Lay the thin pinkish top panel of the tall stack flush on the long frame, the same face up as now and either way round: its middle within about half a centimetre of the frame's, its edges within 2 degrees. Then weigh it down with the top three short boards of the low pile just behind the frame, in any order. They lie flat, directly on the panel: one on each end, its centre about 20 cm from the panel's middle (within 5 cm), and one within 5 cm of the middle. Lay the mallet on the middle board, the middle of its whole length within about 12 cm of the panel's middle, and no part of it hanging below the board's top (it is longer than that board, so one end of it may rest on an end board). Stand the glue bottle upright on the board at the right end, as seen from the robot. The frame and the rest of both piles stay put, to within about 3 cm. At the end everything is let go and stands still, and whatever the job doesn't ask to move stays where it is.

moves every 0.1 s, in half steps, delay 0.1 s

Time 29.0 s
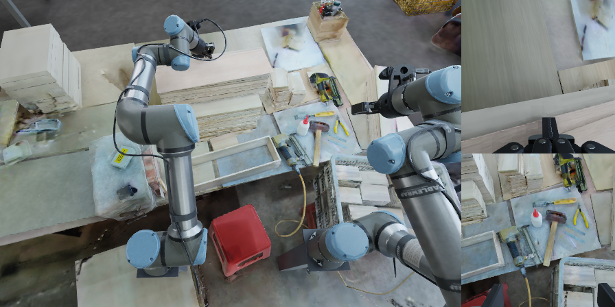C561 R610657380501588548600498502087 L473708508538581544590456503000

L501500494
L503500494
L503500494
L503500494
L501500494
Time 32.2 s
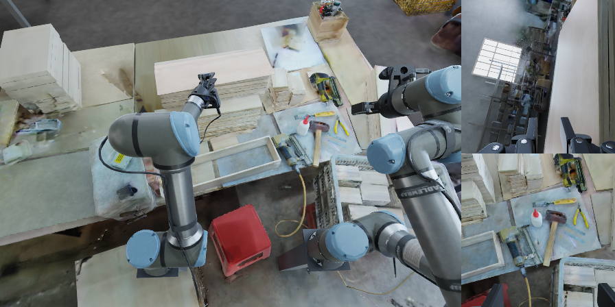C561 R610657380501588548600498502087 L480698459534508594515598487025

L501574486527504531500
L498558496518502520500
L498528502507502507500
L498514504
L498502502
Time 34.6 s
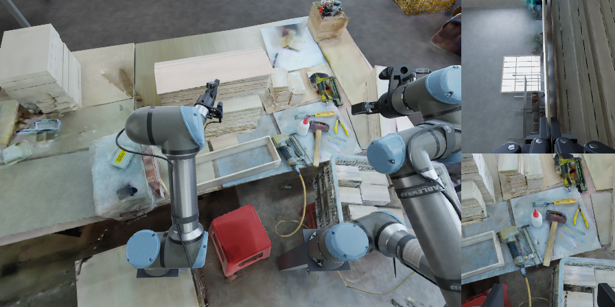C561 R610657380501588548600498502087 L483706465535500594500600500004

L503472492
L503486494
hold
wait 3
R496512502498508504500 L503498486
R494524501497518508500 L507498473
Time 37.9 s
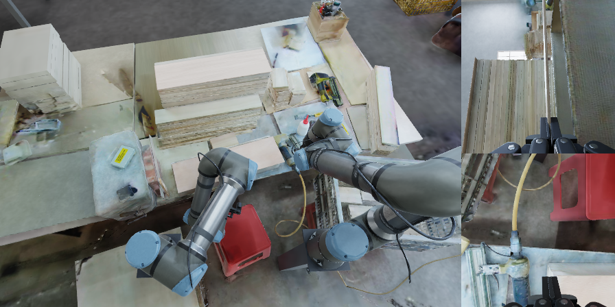C561 R581754388487599496408486464001 L502779377529500596500600500004

R498508500498506502500 L500510498
hold
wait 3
R490506499 L498508498500498500497
R482514496 L496514498
R465528492 L494516497
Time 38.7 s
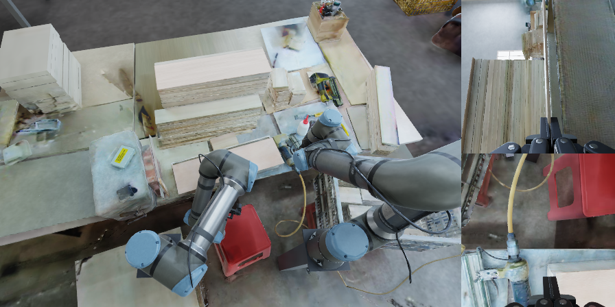C561 R580756388485599495406485468000 L501781376528500596500600500004

R455536490 L494516497
R435548486 L494510497
R425556485 L496508498
R421562484 L498504500500498500514
R423560484 L500504500500498500514
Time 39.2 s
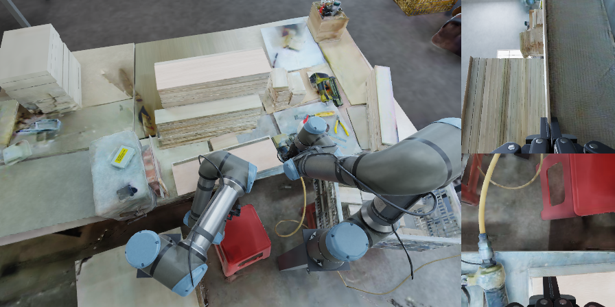C561 R565767385485599495406484468000 L500784376528500596500600500004

R437552486 L498502496500500500514
R449546489 L497500492
R466544495 L490502477
R472544497 L485504468
R482546502 L482506462
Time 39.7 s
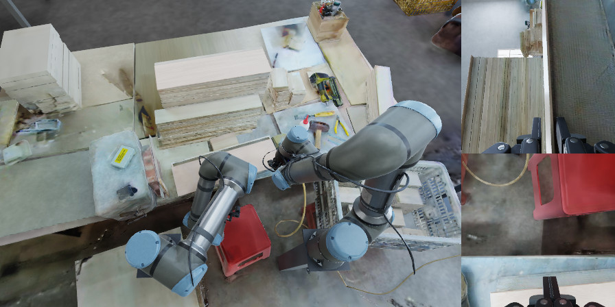C561 R554777383485599495406484468000 L499784374528500596500600500018

R486546503 L483504464
R492540503 L490504477500500500483
R492532501 L497502490500500500483
R495516506 L500502502500500500484
R497508508 L497502506
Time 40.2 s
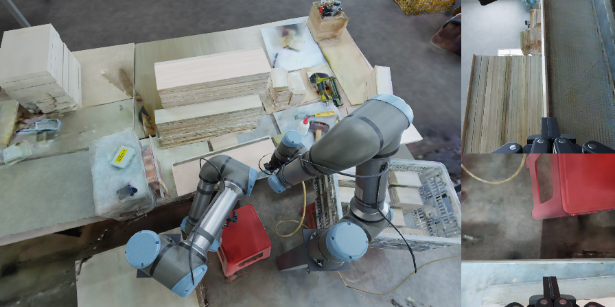C561 R551786383485599495406485468000 L497785368528500596500600500001

R497500514 L497502514
R496502516 L494500518
R494500522 L494500522
R494500522 L492500523
R494500522 L494500522
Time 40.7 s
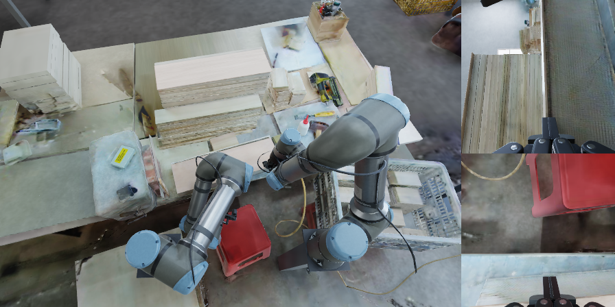C561 R550786387485599495406485468000 L496785372528500596500600500001

R494502518 L494500522
R497502514 L496498516
R497502510 L495498514
R499500508 L499498508
R499500506 L497500506
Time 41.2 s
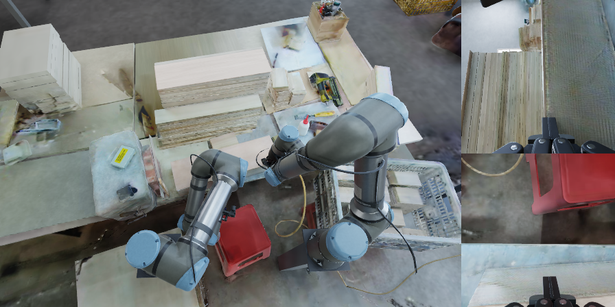C561 R549786391485599495406485468000 L494785375528500596500600500001

hold
hold
hold
hold
R503492490 L503486492
R506484482 L506472484
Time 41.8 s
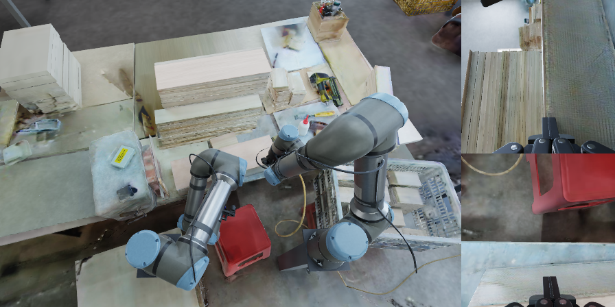C561 R549786391486599495406485468000 L494785376528500596500600500001

R504466484 L508436485
R501458492 L505410490
R495446512 L495388514491508507500
R491442525500500502500 L487386533482514516500
R483444553500498504514 L471408568469526529514
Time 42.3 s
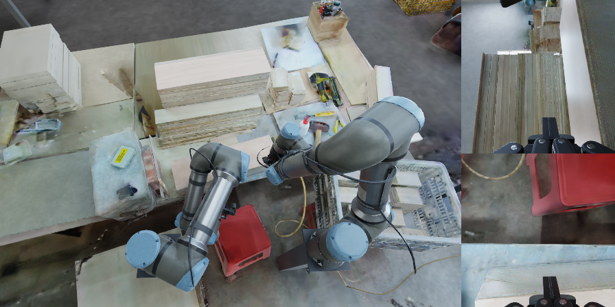C561 R549778390486599495406485468000 L494768375530503595497600497001

R477452566497498506506 L466432583462532536506
R475464572497498506508 L459458588460534536508
R478474564497500506500 L464464579465530533500
R476482556 L469478567469526529505
R477486552500498504500 L474482558473524528500
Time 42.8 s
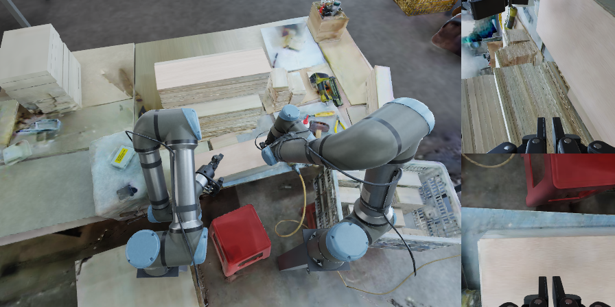C561 R544769404482598493407480468008 L487755393545539580469591473009

R473490546498498504505 L479492550476522524500
R471492545497498506505 L479494550476520524500
R465496547498500504507 L479502552476520524500
R461498548500500504500 L479504554473522526500
R451504553500500504505 L480516556471526527507
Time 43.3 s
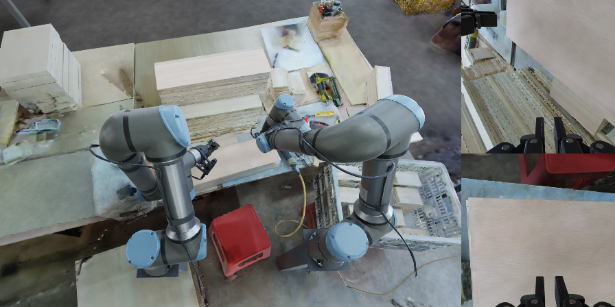C561 R538767415479597492408477467014 L482754405547564561446576463012

R440508558497498506500 L478522560469528529507
R419518570497498506507 L479542566465532533510
R404524577497498506500 L477556572460534536500
R400536575497498506507 L481568570462532536506
R407540567 L482576563467530533500
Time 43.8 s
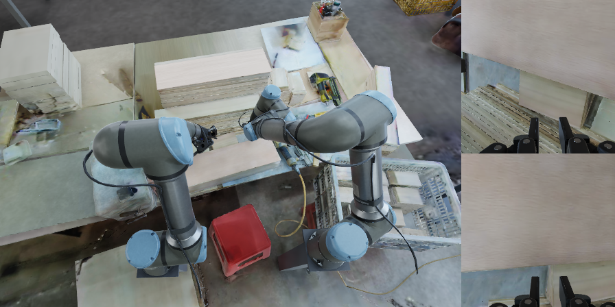C561 R521770431475596490410473466022 L476763420539588529421548461023

R425554547 L488584545476520524500
R437560532500500502500 L491588533482514516500
R462556514 L497574514491506507500
R475540508 L499554508
R492520499 L500526500
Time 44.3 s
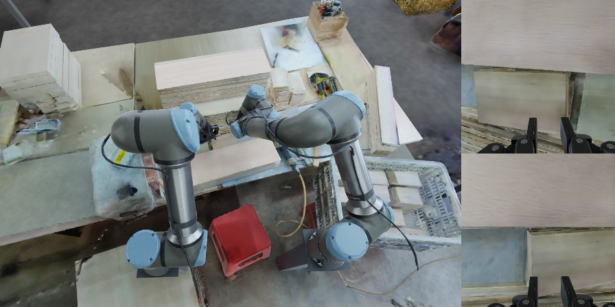C561 R507782439473596489411471466025 L474780429527596510411529466025

R494508499 L500512500
hold
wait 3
R500512500 L500514500
R500524502 L500526500
R500542502 L498544500
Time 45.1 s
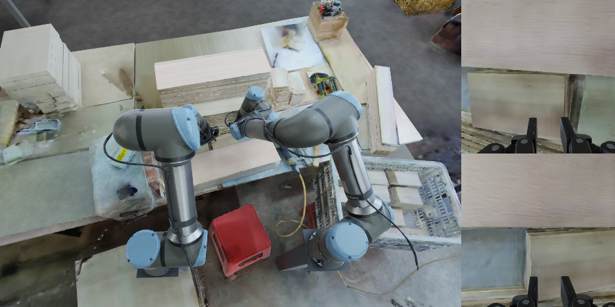C561 R506785439473596489411471466025 L474784429528596510411529466025

R500552504 L498552502
R500548502 L498546502
R500534502 L500534502
R500522500 L500520504
R498518500 L502518504
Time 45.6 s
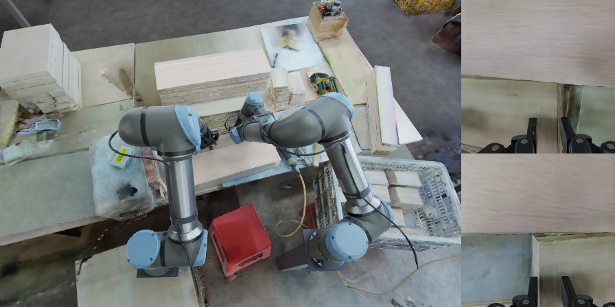C561 R505794440473596489411471466025 L473794428528596510411529466025

R492512497 L508510505
R488504497 L514504505
R490500497 L514500505
R494500497 L508498503
R494498497 L508498501
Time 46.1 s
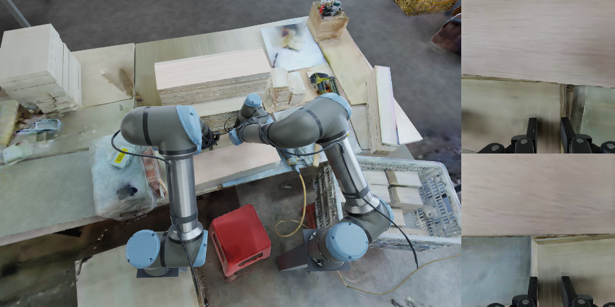C561 R505796440473596489410471466025 L474796429527596510411529466026

R494498497 L508496501
R494490499 L506488503
R494480499 L506480505
R492466503 L505466509
R491454507 L505456511
R491458507 L505458511
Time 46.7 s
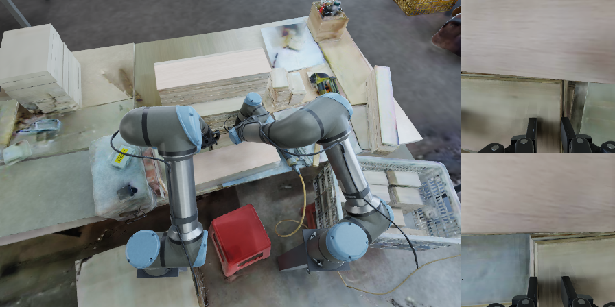C561 R505793440473596489410471467026 L474793430527596509411529465026

R491466505 L505466509
R492480501 L505480507
R492486501 L506488505
R492492501 L506494505
R492492499 L506494505
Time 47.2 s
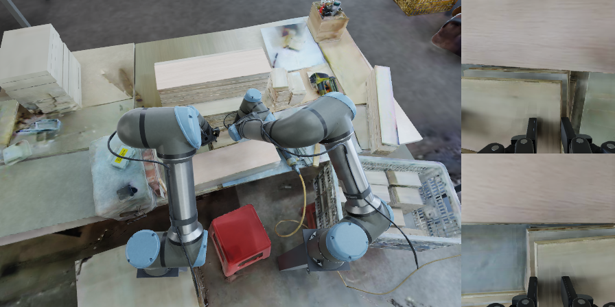C561 R504789441473596489410471467026 L474788430527596510411529465026

R492492499 L506494505
R494492499 L506494505
R494492499 L506494503
R494492499 L506494503
R486480497 L498480502
R478466496 L492466499
R460444482 L473444485
R446432473 L460434474
R430444433500502502500 L442448438502502498500
R423468404 L435470409
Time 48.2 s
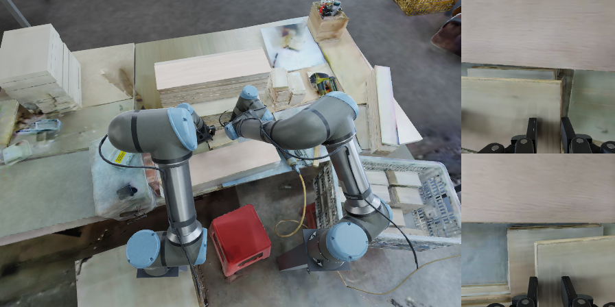C561 R498780437473596489410471467026 L468779427527596510411529466026

R415486379 L427488386502504498500
R415490379502502502500 L425490384
R414492375 L425494382502504498500
R416494375 L425496382
R423492386500502500500 L432496393500504500500
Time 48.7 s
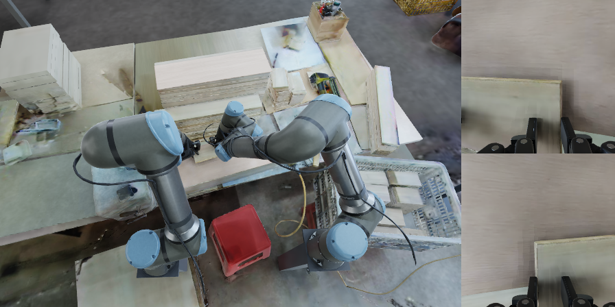C561 R480778411473596490410471469026 L450777401528596510410529468026

R430492397 L439496402
R444494418 L453498423
R452496435 L464502438
R471506463 L481512468
R480514478 L492520483
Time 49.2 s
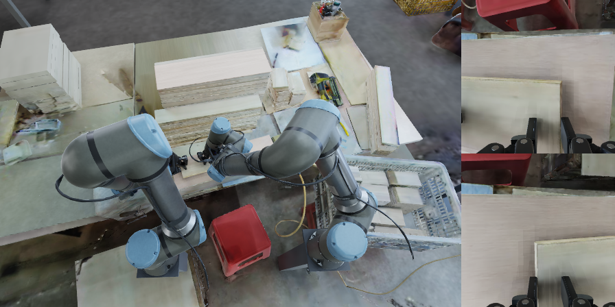C561 R468779391473596490409472470026 L438777382527596509410529469026

R491518493 L500522496
R493516493 L502518498
R494506497 L504510500
R494502497 L504504500
R494498497 L504498500
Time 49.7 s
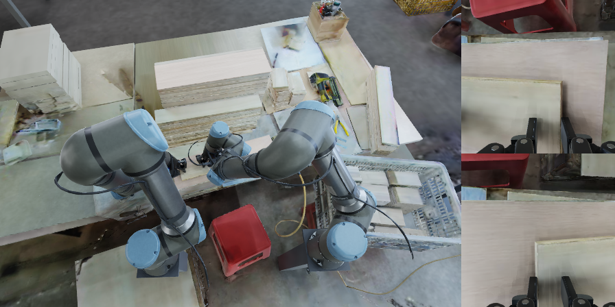C561 R467782390473596490409471470026 L437781380527596509409529469026

R494498497 L504498500
R494496497 L504498500
R494496497 L504498500
R494496497 L504498500
R494496497 L504498500
R498496498 L500498500
R502496500 L496498498
R506494501 L492496497
R510492503 L490494497
R510476505 L492480499
R508462505 L496466500
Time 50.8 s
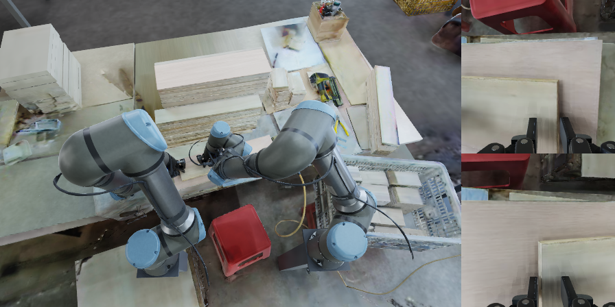C561 R468782390473596490409471469025 L435781380528596509410529469026

R521454528 L516456526
R535458550 L531458551
R558474586 L558476584
R568488603500498502500 L571492599
R579500618 L583504615500498500500
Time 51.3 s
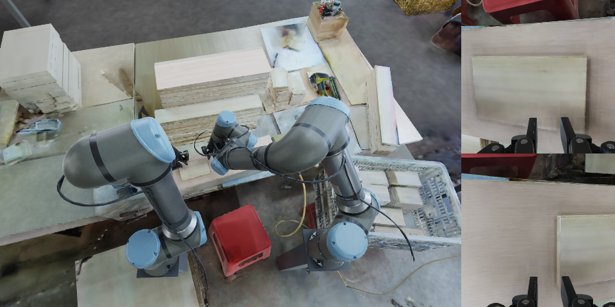C561 R476774400473596490409471469025 L442774390528596509410529469026

R581504616500496500500 L585502617
R581504616 L585502615500496500500
R581504616 L585504615
R574512606500498500500 L578510604
R569518593 L573518592500498500500
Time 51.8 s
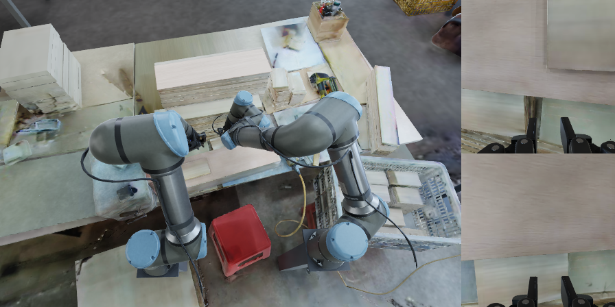C561 R494775427473596490410471468025 L461774416528596510410530467026

R556540564 L562540562
R548558543 L556558544
R530558517 L538556520
R521544510 L525542511
R508520503 L510520503
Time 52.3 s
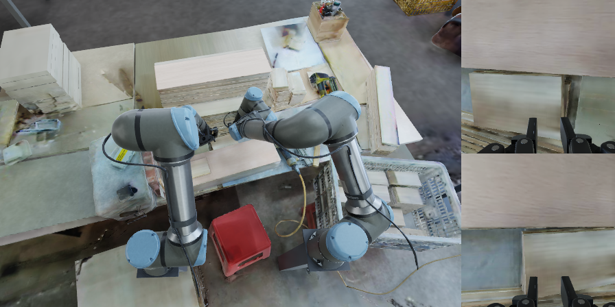C561 R505785439473596490410471467025 L473784428528596510411530466026

R506510501 L506508503
hold
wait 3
R502512500 L500512502
R502524502 L498524502
R502542502 L498542504
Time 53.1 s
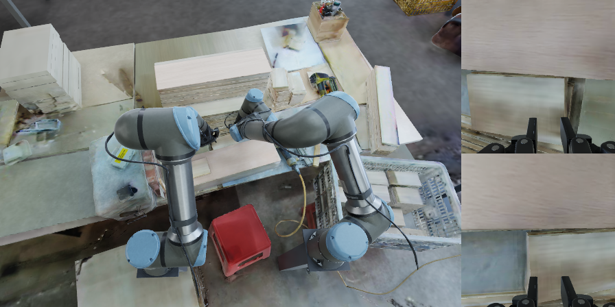C561 R506788439473596489410471467025 L474787428528596510411529466026

R502550504 L496550504
R500544504 L496546504
R500532504 L496534502
R498520502 L500522502
R496520500 L502520502
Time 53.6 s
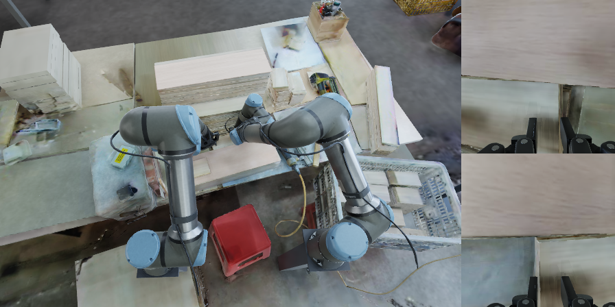C561 R506797440473596489410471467025 L474796429528596510411529466026

R492512497 L506512505
R486506495 L512506505
R488500497 L510500503
R492500497 L508500501
R492498497 L506500499
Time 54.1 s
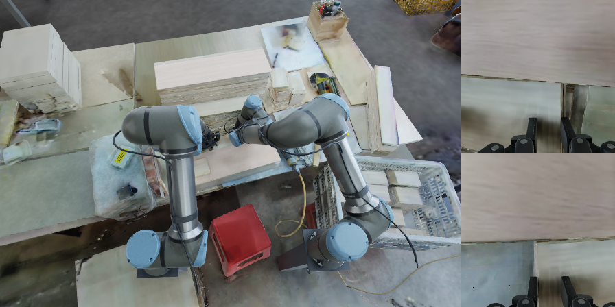C561 R505798439473596490410471467025 L474798430527596510411529466026

R492496497 L506498499
R492488499 L506490501
R492480499 L506482503
R490466503 L505466507
R489456507 L503458508
R489458507 L503460508
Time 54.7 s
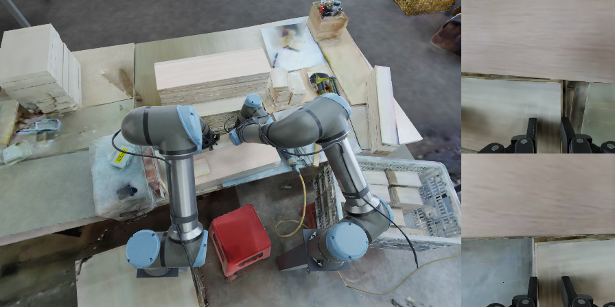C561 R505796439473596489410471467026 L474795430527596510411529466026

R489466505 L503468508
R490480503 L503482506
R490486501 L504488504
R492492501 L506494503
R492492501 L506494503
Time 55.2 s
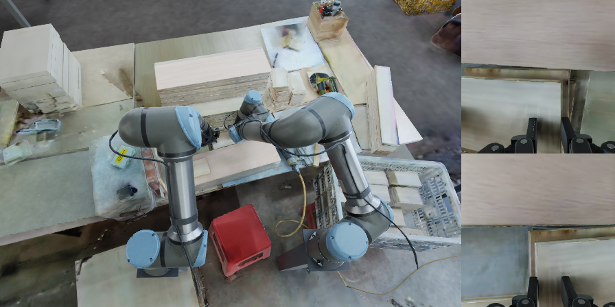C561 R505791440473596489410471467026 L474790431527596510411529466026

R492492499 L506496503
R492492499 L506496503
R490494499 L506496503
R490494499 L506496503
R490494499 L506496503
R490478499 L504478502
R490460499 L504462502
R491430485 L505432488502502498500
R493414469 L507418473
R502434418500502502500 L516436421500504498500
R510464378 L523466384
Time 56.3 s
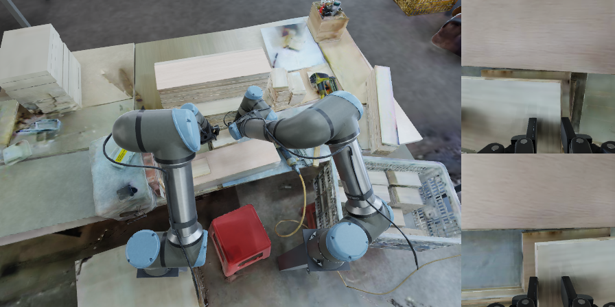C561 R505779435473596489410471468026 L475778426527596510410529467026

R514490357500504502500 L528492362500504498500
R513490369 L527494372502504498500
R509494392 L522498398
R507496412 L520498416
R501506450 L515508453
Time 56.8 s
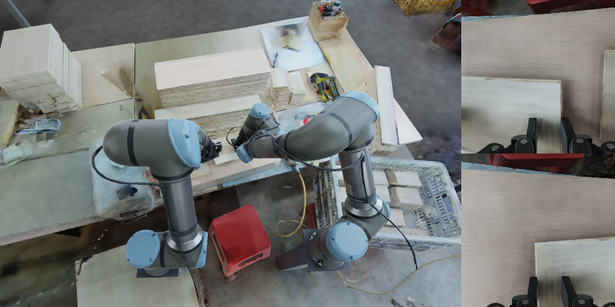C561 R509778409473596490409471469026 L479777400528596509410529469026

R497516472502502502500 L511518473
R493518491 L507522495
R493518493 L507520495
R492508497 L506510499
R492502497 L506504499
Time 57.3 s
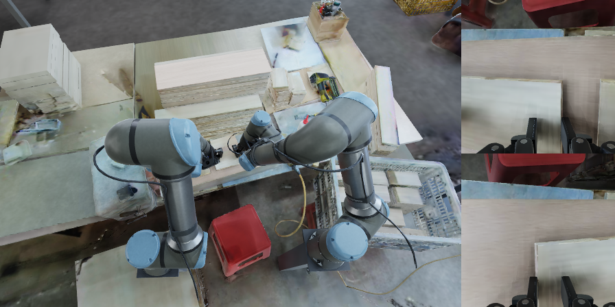C561 R510782404472596491409471470026 L480781395528596510410529469026

R492498497 L506498501
R492498499 L506498501
R490496499 L506498501
R490496499 L504498500
R492496499 L504498500
R492496497 L506498501
R496496500 L500498498
R500496502 L496498498
R504494502 L492496495
R508492505 L490494497
R506476505 L490478499
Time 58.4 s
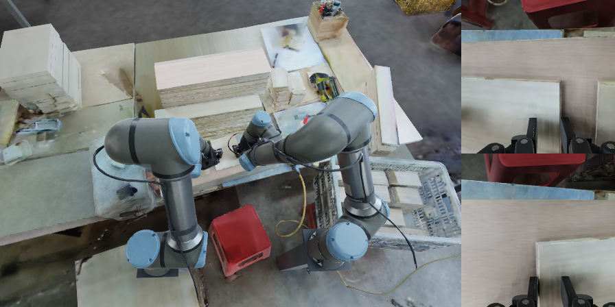C561 R511782404472596491409470470025 L479781395528595510410530469026

R503462506 L494464501
R496456538 L491456533
R489462569500498500500 L488462565
R481478611 L481480609
R477496628500496500500 L480496627500498500500
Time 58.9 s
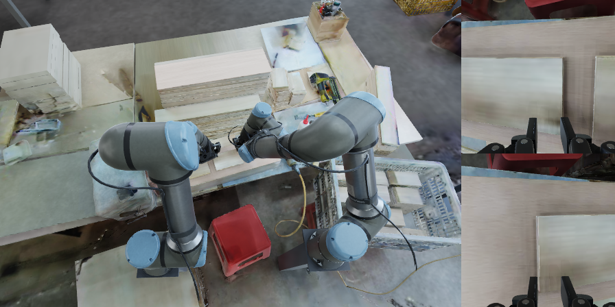C561 R510774415472596490410470469025 L477773404528595510410530469026

R477514634 L481514631
R480524623500496500500 L482522619500496500500
R486552581 L490552579
R491574547 L495576548
R497572512 L501574514
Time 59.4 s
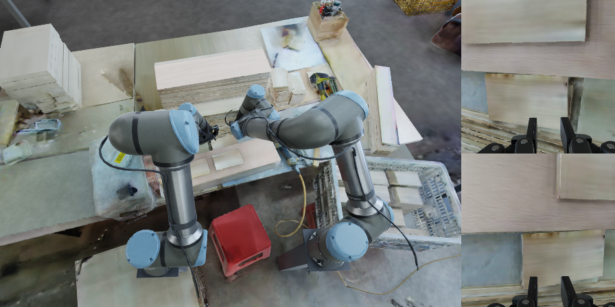C561 R506780438472596490410470467025 L474780427528595510410530467026

R497554508 L501554508
R500526500 L500524500
R500512500 L500510500
hold
hold
